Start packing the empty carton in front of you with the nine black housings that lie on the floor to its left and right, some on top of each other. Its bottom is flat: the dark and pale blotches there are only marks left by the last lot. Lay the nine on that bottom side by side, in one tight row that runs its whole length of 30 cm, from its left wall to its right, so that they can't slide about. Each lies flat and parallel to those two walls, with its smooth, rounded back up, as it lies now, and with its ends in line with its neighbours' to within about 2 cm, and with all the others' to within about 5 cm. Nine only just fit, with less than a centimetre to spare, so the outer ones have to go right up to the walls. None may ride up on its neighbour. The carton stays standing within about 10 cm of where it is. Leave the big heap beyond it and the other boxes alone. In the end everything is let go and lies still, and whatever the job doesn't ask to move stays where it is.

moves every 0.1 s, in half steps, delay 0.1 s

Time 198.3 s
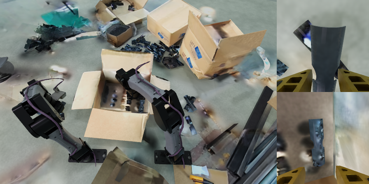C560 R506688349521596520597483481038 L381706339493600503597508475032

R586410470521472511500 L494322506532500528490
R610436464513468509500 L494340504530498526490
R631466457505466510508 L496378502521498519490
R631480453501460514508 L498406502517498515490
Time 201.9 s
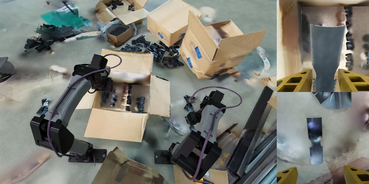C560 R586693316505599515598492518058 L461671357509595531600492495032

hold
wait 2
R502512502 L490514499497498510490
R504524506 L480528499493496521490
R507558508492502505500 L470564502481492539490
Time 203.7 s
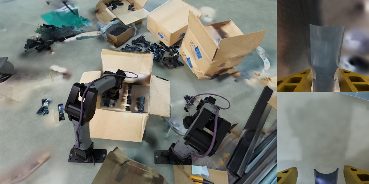C560 R586716316495600501598505518058 L454713361464593505593537497032

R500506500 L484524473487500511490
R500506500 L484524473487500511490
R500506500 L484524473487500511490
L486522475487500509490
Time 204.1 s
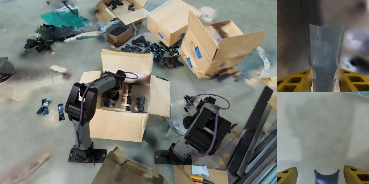C560 R586717316494600500598506518058 L453714361462593504593538497032

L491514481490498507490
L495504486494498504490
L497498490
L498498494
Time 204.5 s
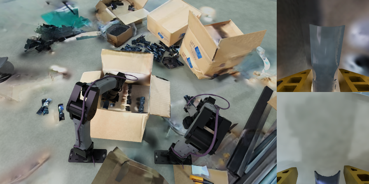C560 R586717316494600500598506518058 L452716359460591501591540495032

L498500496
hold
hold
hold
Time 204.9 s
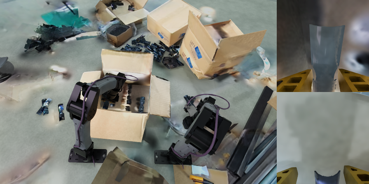C560 R586717316494600500598506518058 L452716358459591500591541495032

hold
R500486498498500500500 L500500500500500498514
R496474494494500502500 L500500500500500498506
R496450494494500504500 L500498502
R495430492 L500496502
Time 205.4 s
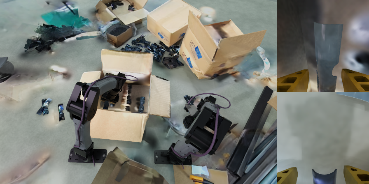C560 R586716316494600500598506518058 L452716358459591499591541495039

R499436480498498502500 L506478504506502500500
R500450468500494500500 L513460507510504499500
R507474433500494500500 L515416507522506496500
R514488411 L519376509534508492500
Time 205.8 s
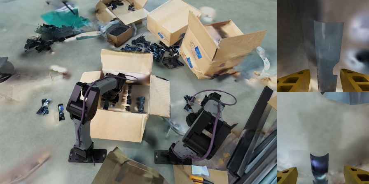C560 R589707316496600501598504518058 L452716357458591500591541494038

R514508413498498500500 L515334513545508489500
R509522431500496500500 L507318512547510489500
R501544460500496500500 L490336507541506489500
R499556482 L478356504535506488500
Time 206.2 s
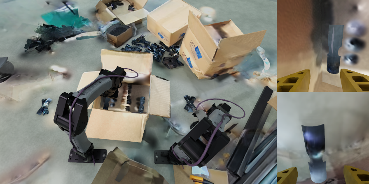C560 R592708304496600501599504514058 L455693358464591520593537499038

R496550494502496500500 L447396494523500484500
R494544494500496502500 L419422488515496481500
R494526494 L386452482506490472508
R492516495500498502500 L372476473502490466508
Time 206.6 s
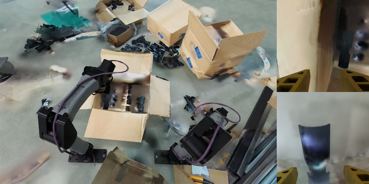C560 R592716302495600501599505516058 L444676357469591529595530507039

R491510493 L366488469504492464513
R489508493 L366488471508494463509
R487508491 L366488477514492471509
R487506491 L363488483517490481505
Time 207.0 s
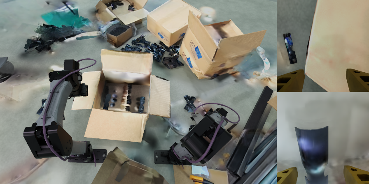C560 R592716303496600501599504516058 L417676349479595521596516524054

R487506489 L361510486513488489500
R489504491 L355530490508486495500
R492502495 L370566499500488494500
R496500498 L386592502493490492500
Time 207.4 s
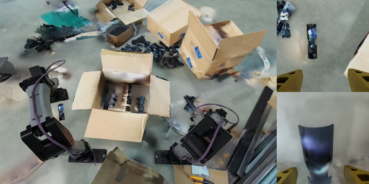C560 R591717302495600500599505516058 L391680341482597516591510540057

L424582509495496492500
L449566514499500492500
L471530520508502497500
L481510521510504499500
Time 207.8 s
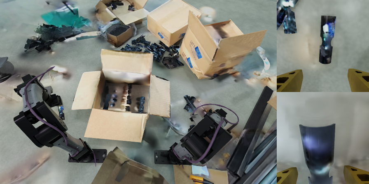C560 R591717301495600500598505517058 L380695338488599504589509545057

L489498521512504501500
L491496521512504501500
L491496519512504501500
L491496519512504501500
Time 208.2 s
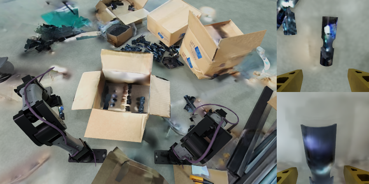C560 R591717301494600500598506517058 L379696338488599504589508545057

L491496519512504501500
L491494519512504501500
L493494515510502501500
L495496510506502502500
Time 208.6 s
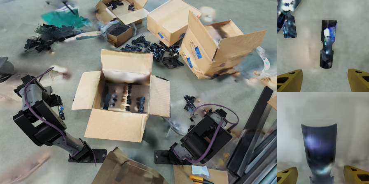C560 R591717301494600500598506517058 L379696340488599507589507544057

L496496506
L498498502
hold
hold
